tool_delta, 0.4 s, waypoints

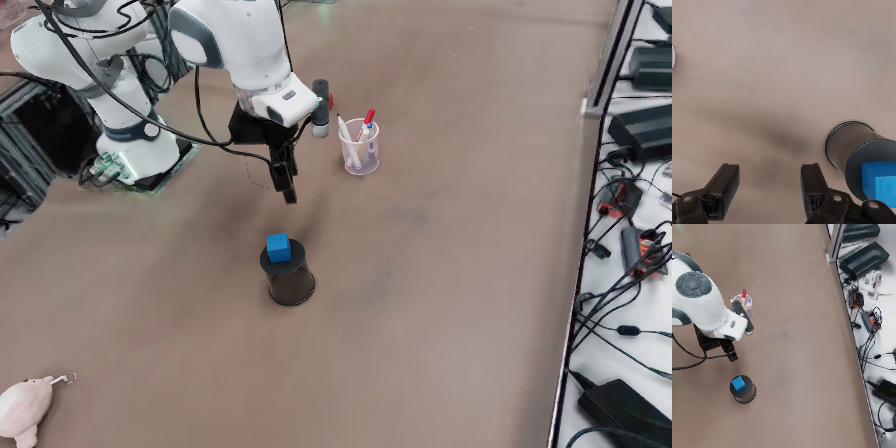R -155 588 628, 0 100 2, 3 2 -100, 52. Camera 738, -9 74 66, 99 12 0

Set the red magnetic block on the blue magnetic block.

R517313524498500519499
